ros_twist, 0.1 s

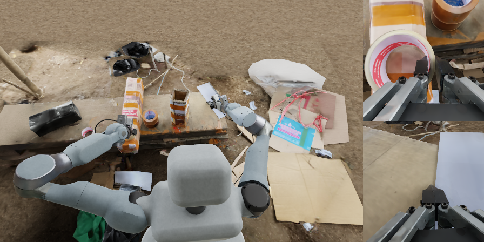R 809 -212 8, 72 43 -55, 51 -86 0, 0. L 509 301 151, 53 -7 -84, -12 -99 0, 10. Camera -139 46 1186, 56 -3 -83, -8 -100 -2

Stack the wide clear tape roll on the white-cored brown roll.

right_twist: {linear: {x: 0.000, y: 0.000, z: 0.000}, angular: {x: 0.00, y: 0.00, z: 0.00}}
right_gripper: {position: 0.000}
left_twist: {linear: {x: 0.003, y: 0.002, z: 0.112}, angular: {x: 0.00, y: 0.00, z: 0.00}}
left_gripper: {position: 0.000}
